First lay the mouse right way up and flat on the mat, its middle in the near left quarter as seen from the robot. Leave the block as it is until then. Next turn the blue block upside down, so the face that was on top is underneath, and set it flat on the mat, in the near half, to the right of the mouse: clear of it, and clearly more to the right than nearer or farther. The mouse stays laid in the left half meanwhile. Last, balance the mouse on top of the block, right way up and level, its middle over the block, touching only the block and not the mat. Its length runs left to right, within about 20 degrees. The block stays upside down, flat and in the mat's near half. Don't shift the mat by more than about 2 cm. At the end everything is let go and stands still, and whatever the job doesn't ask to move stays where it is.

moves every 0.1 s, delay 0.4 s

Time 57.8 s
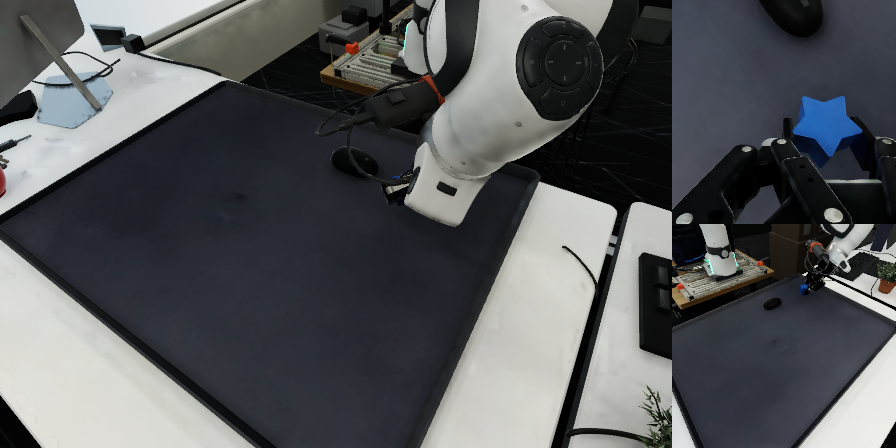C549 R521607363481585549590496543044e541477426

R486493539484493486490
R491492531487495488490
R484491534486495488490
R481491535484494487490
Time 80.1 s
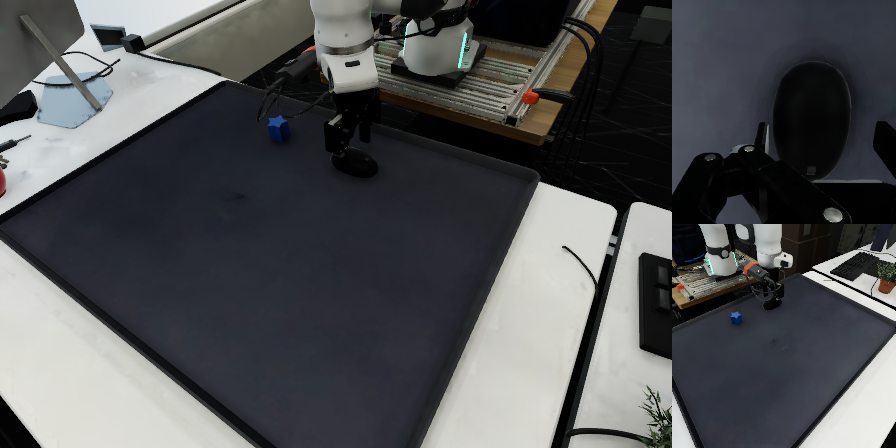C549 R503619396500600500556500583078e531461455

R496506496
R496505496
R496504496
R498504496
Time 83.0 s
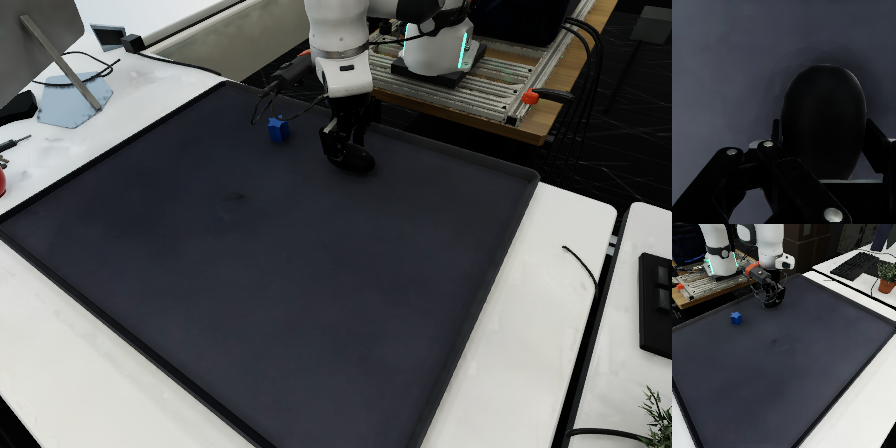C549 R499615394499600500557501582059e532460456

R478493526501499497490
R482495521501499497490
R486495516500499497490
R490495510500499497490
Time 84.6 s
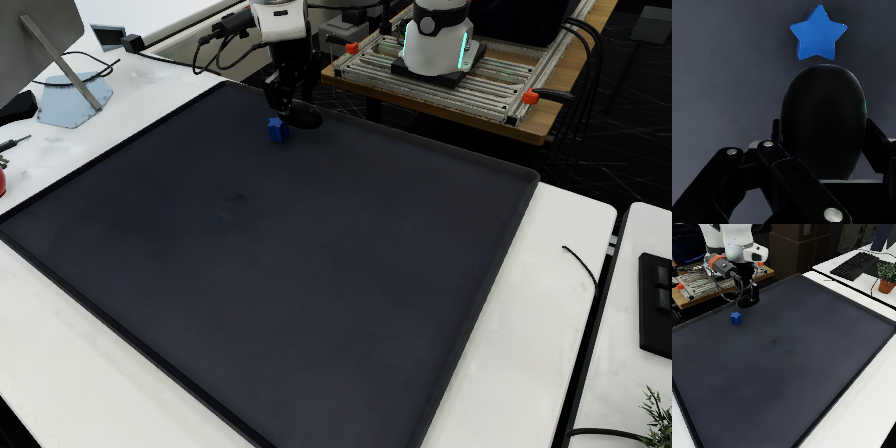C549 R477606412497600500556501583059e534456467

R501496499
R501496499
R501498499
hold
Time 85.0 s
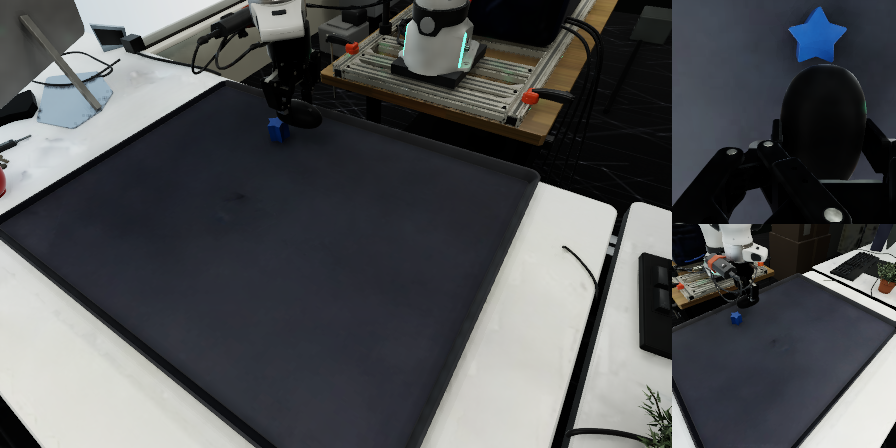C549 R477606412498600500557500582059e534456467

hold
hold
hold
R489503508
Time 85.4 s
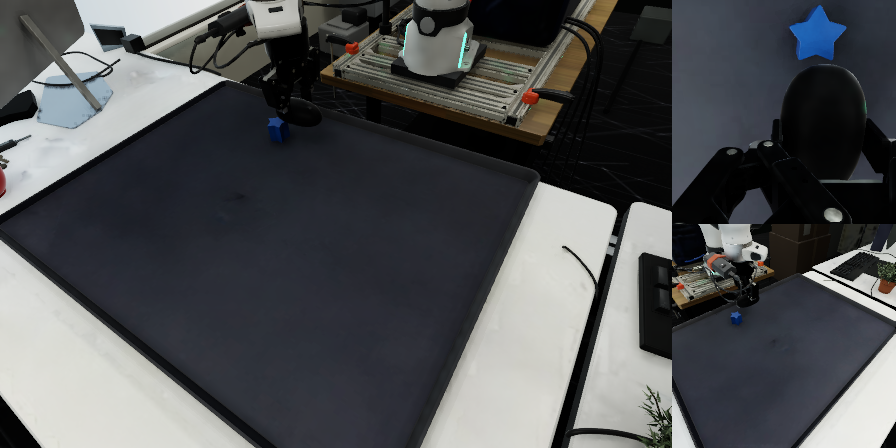C549 R477605412500600500556500583059e534456467

R478504516
R478505516
R474508518
R475511515
R475513513
R477514511
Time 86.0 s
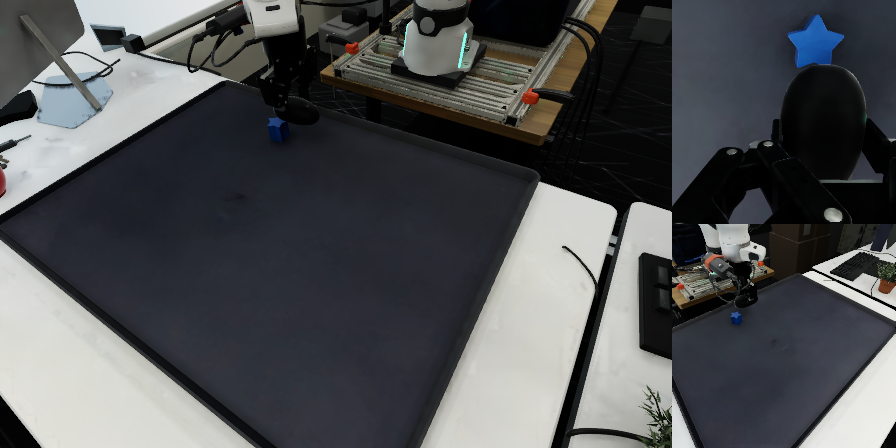C549 R474605415499600500556500583059e533456468

R481513508
R486515504
R490516502
R492517500
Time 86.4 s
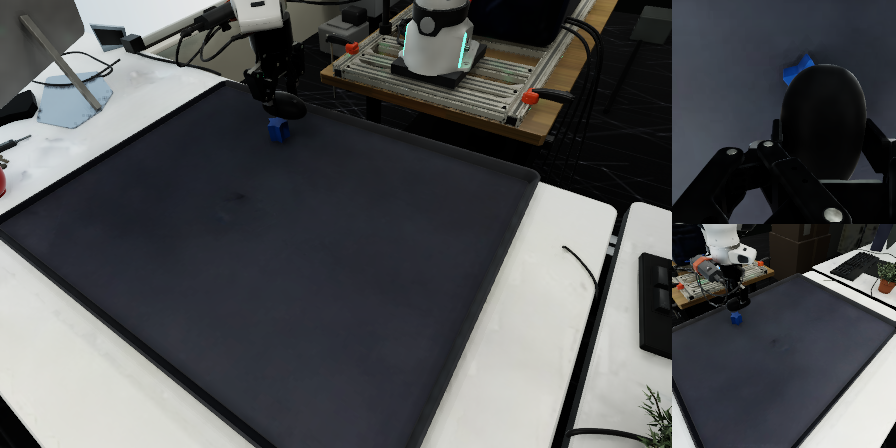C549 R469605419499600500557500582059e532457468

R491518500
R490518500
R490517500
R490517500
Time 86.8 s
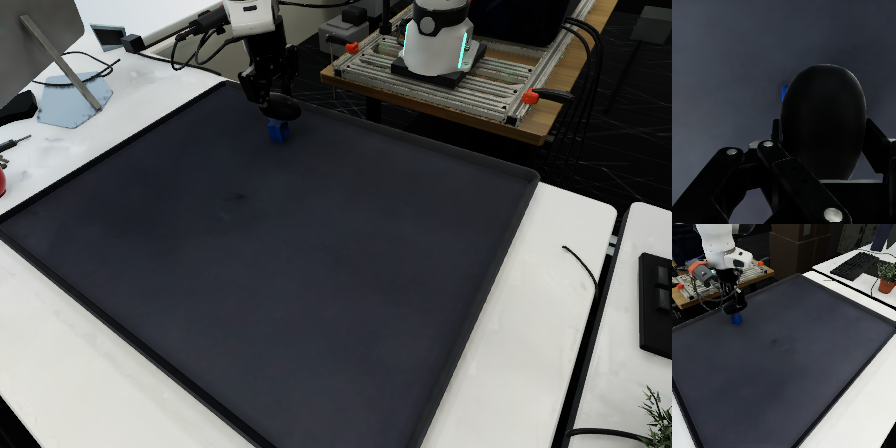C549 R466608421501600501557499582059e529458467

R491515499
R491512499
R491510499
R491509499
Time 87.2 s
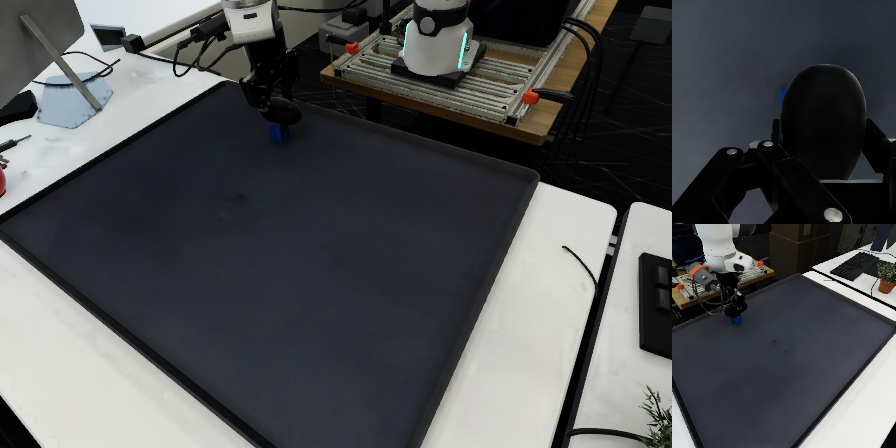C549 R466610421502600501557498582059e527459466

R491509499
R491509499
R493508500
R495506500
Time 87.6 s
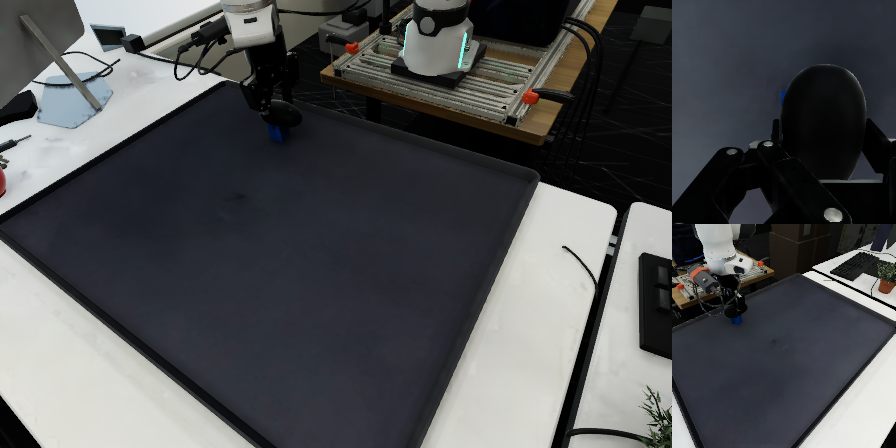C549 R466611421502600501557498582059e525459466

R497503500
hold
hold
hold
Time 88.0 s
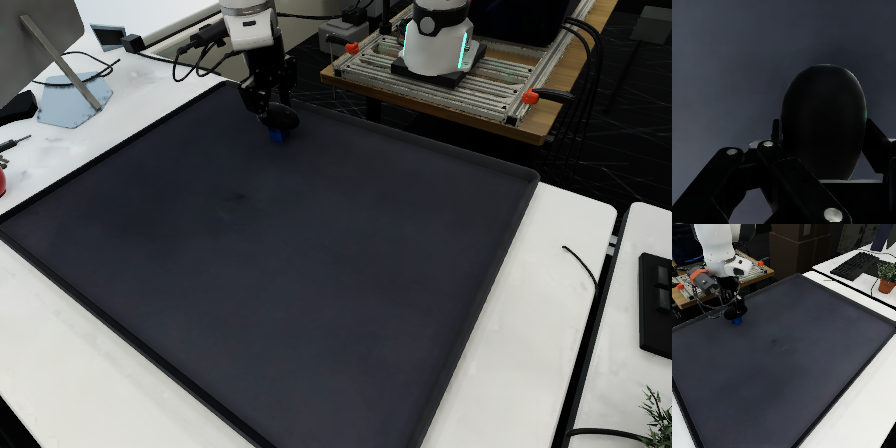C549 R464613421500600500557500582059e524460465

hold
hold
hold
hold
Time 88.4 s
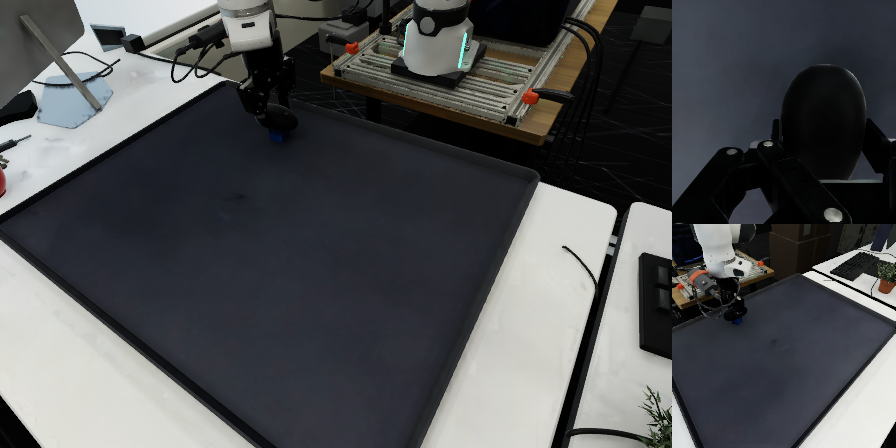C549 R464613421500600500556500583059e524460465

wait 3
R501501501500500500519
R501501501500500500519
R501501501500500500519
R501500500500500500512
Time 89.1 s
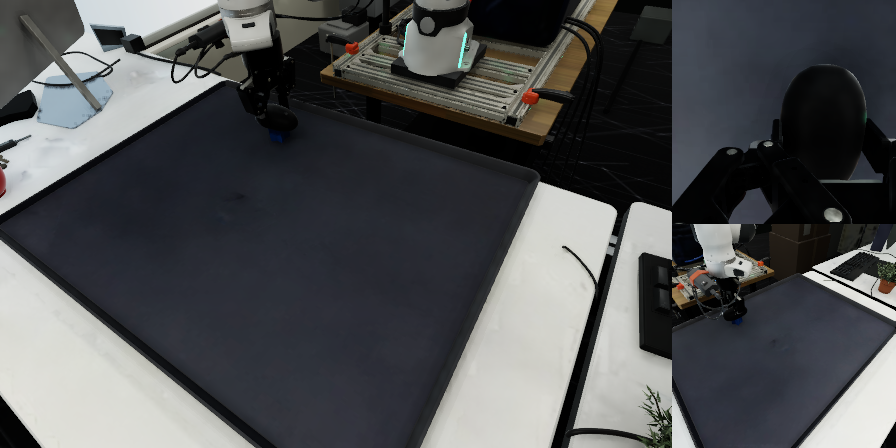C549 R464613421500600500556500583059e523461465

R500497500
R500496499
R500495499
R500495499
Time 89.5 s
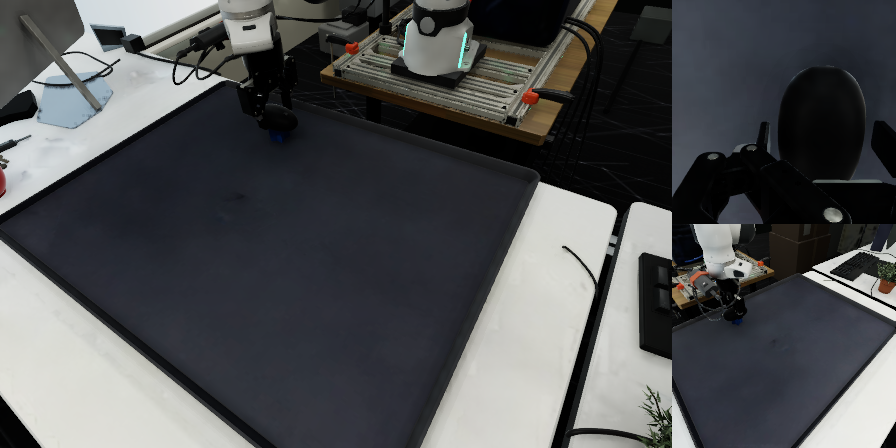C549 R464614421500600501556500583078e523461464

R500495499
R500496499
R501496500
R502497500
R502488500
R503479501
R504463502
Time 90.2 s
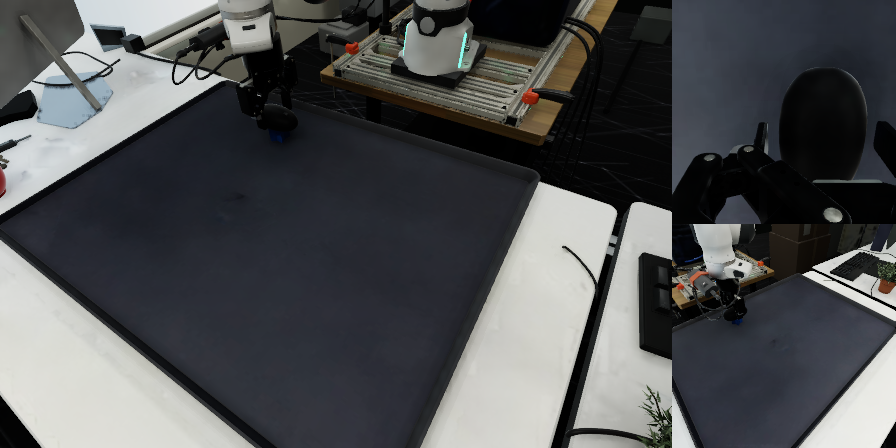C549 R463614421499600500556500583078e523461465

R505451502
R506444502
R506443502
R507460502
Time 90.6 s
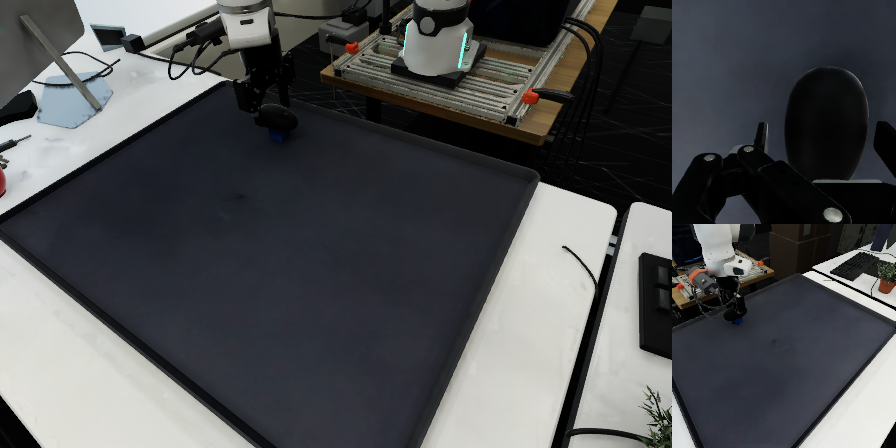C549 R463611420498600500556501583078e525459466

R507477501
R507492501500501497500
R507501501500501496500
R507504500500501496500
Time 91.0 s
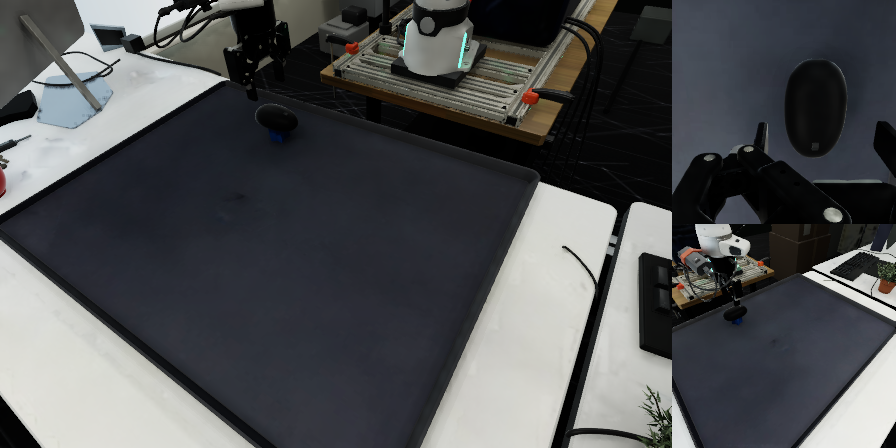C549 R462594421497600501556501583078e535455472

R507504500500501497500
R505504499
R503503498
R501502499
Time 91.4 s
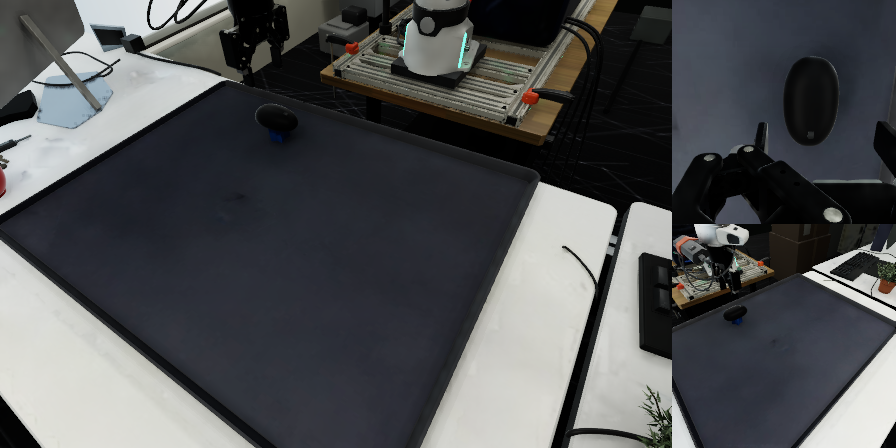C549 R463591421497600501556501583078e539454474

hold
hold
hold
hold
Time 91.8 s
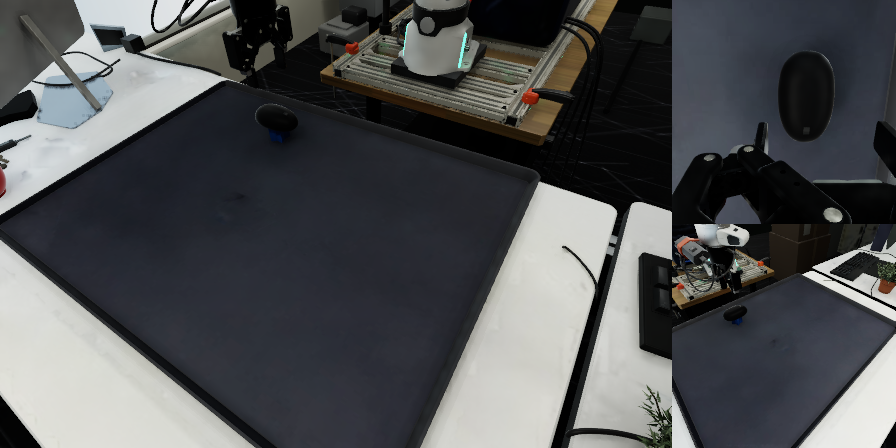C549 R464592421499600501557500582078e539454474

hold
R498500499
R499500498
R499500498
R499500498
R498500499
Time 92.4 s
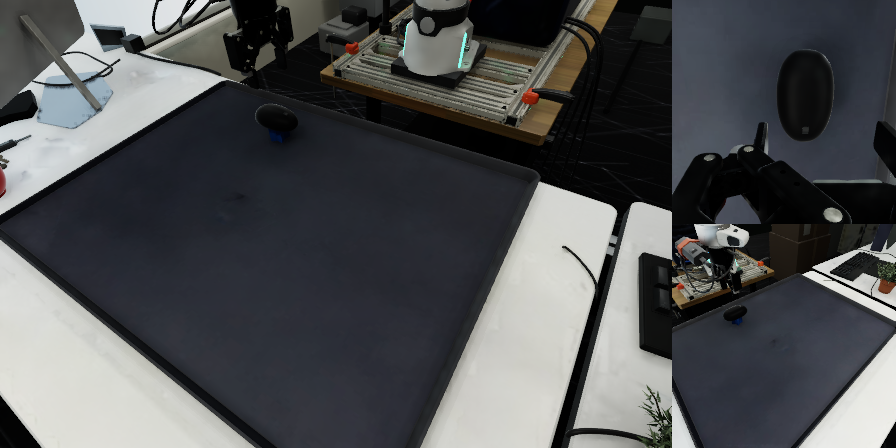C549 R464592421500600501557500583078e539454474

hold
hold
hold
hold
hold
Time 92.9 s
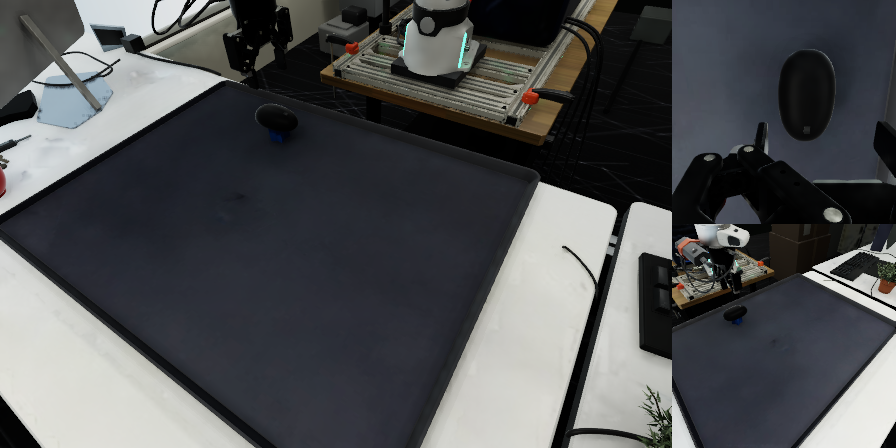C549 R464592421499600501556500583078e539454474

hold
hold
hold
hold
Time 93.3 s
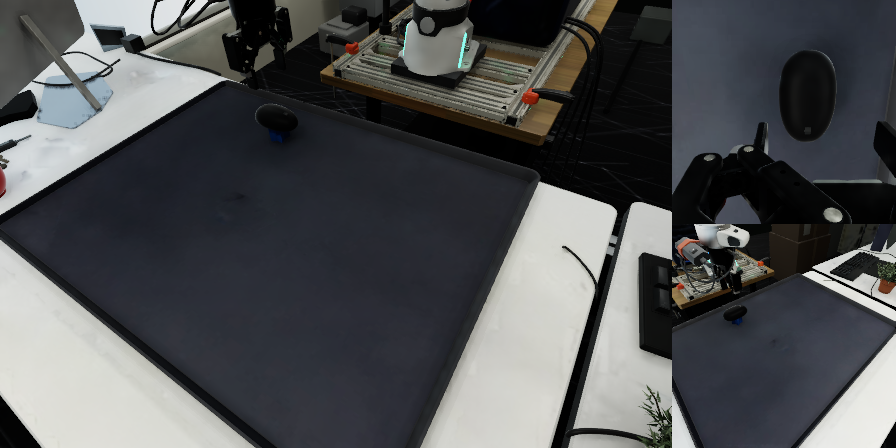C549 R464592421499600501556500583078e539454474

hold
hold
hold
hold
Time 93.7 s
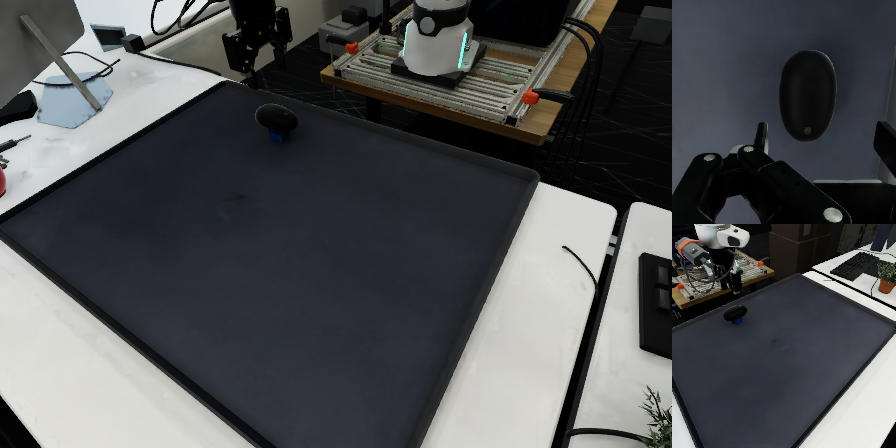C549 R464592421499600501556500583078e539454474

hold
hold
hold
hold
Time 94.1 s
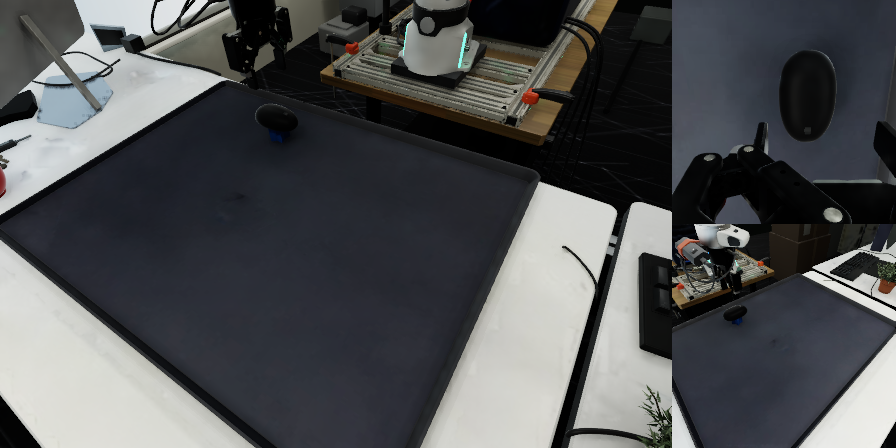C549 R464592421499600501556500583078e539454474

done
